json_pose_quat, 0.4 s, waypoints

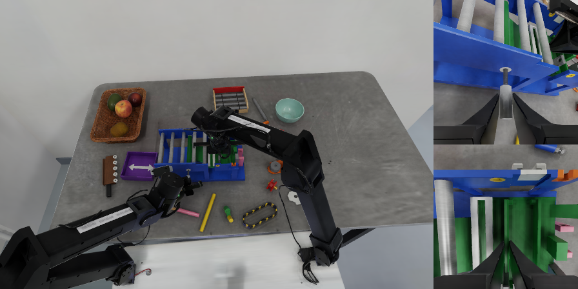R 363 -16 95, 25 -2 -97, -6 -100 1, 5. L 250 103 103, 70 -33 -64, -5 -91 42, 14. Camera -134 23 865, 57 -4 -82, -8 -100 -1
{"right": {"position": [0.363, -0.016, 0.095], "rotation": [0.008, 0.991, -0.028, 0.127], "gripper": 0.005}, "left": {"position": [0.250, 0.103, 0.103], "rotation": [0.206, 0.903, 0.059, 0.373], "gripper": 0.014}}

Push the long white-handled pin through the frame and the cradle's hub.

{"right": {"position": [0.362, -0.017, 0.096], "gripper": 0.000}, "left": {"position": [0.257, 0.102, 0.103], "rotation": [0.208, 0.900, 0.060, 0.377], "gripper": 0.000}}
